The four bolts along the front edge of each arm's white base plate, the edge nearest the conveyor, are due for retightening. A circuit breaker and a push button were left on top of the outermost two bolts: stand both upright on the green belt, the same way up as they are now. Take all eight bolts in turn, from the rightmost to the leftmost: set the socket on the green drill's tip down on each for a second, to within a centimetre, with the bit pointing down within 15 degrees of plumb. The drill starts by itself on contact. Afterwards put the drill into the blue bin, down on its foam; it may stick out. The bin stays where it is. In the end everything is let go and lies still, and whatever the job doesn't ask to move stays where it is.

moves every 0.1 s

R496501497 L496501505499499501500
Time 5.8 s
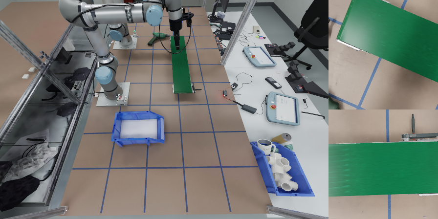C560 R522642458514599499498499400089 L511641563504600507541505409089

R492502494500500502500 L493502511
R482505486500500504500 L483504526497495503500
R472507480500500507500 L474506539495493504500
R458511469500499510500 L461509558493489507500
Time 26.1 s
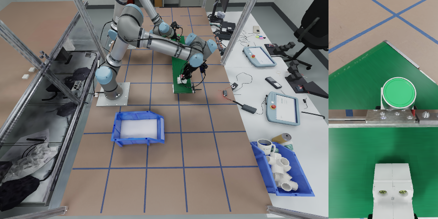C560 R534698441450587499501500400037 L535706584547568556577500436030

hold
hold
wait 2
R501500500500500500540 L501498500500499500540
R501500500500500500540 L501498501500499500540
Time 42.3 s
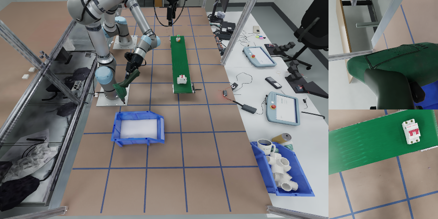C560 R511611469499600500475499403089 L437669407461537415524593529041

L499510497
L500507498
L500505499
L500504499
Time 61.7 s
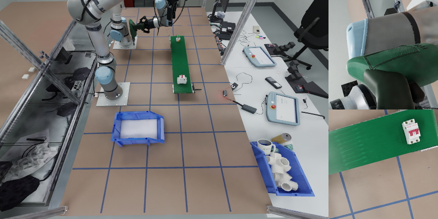C560 R511611469499600500475499403089 L437669579407528524521593471041

L499505531
L499508519
L499509511
L499508506
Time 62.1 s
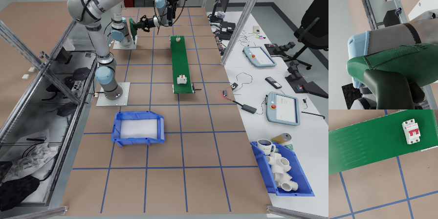C560 R511611469499600500475499403089 L437671584407528524521593471041

L499506503
L500505501
L500504501
L500502500
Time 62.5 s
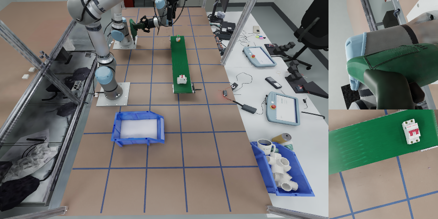C560 R511611469499600500475499403089 L437672585407528524521593471041

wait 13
L500496503
L499491505
L499487522
L499484539
L499488553
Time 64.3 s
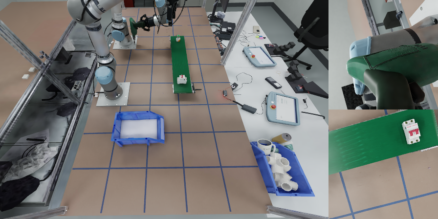C560 R511611469499600500475499403089 L437670589407528524521593471041

L498493563
L498500553
L498505540
L498508525
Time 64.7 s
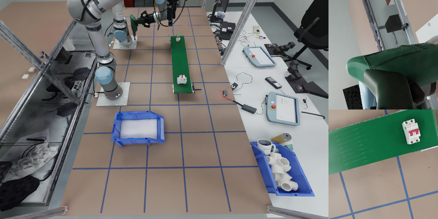C560 R511611469499600500475499403089 L436669602407528524521593471041

L499509514
L499508507
L499507503
L500505501
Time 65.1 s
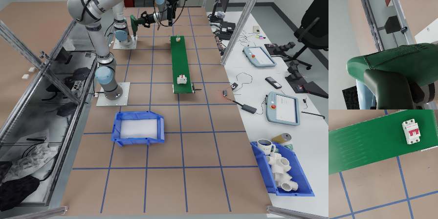C560 R511611469499600500475499403089 L436671605407528524521593471041

L500504501
L500503500
L500501500
L500501500
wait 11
L500496503
L500491505
L499487523
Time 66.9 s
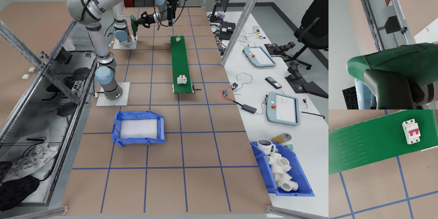C560 R511611469499600500475499403089 L436672605407528524521593471041

L499483539
L498487554
L498493564
L498500554
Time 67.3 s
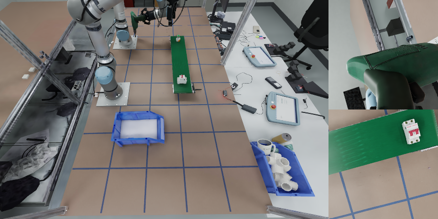C560 R511611469499600500475499403089 L436669616407528524521593471041

L498506541
L499508525
L499509514
L499508507
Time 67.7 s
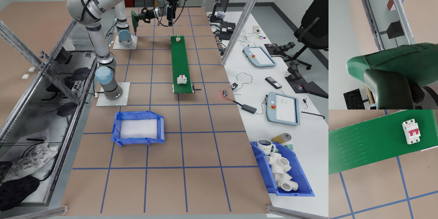C560 R511611469499600500475499403089 L436670624407528524521593471041

L499507503
L500505501
L500504501
L500502501
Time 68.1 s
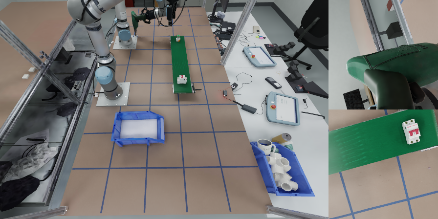C560 R511611469499600500475499403089 L436672625407528524521593471041

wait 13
L501498500
L502495500
L505487499
L508479498
L514470493501500498490
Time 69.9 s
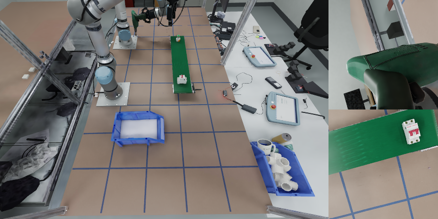C560 R511611469499600500475499403089 L437670625407528524521593471041

L518464488501500496490
L526465473502500489490
L531468460502500484490
L538472443503499477490
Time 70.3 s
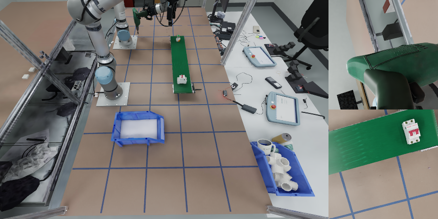C560 R511611469499600500475499403089 L443662619409534524527592472041

L543476431503499471490
L549477419504499466490
L553478410504499463490
L552480403502498461490
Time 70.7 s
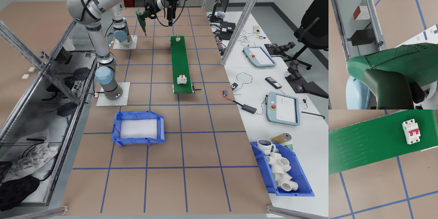C560 R511611469499600500475499403089 L454657601421556525551583475041

L550481397500498461490
L544484392496497462490
L539486388493497463490
L531490385489497464490
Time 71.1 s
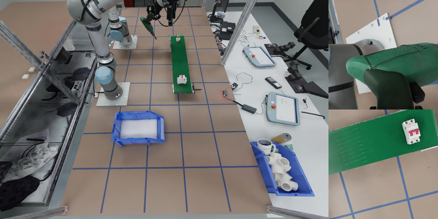C560 R511611469499600500475499403089 L465654576442578523574562476041

L525492383487498466490
L517495381483498467490
L512497380481498469490
L506500379479499471490
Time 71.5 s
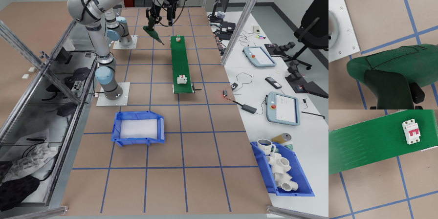C560 R511611469499600500475499403089 L471653548466593511589536471041

L501502379477499473490
L497503379477500475490
L494503380476500476490
L492503380477501479490
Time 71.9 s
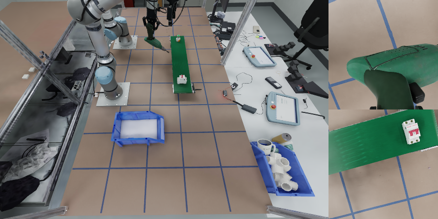C560 R511611469499600500475499403089 L471655519487599493594510467041

L489502380478501481490
L487502380480501483490
L485503380481501485490
L483503381482501487490
